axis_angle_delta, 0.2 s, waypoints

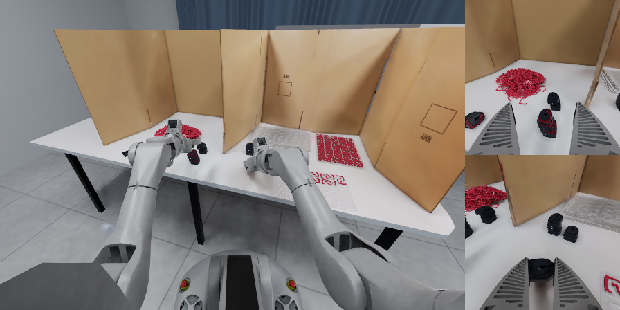R 494 -61 53, 79 16 -59, 20 -98 0, 48. L 521 238 157, 91 2 -41, 2 -100 -1, 118. Base. Camera -238 26 576, 84 0 -55, 0 -100 0

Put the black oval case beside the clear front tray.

right position: 2.3 -4.0 0.0; rotation: -0.09 0.07 -0.99 4.4; gripper: 0.7
left gripper: 11.9
base: 0.0 0.0 0.0
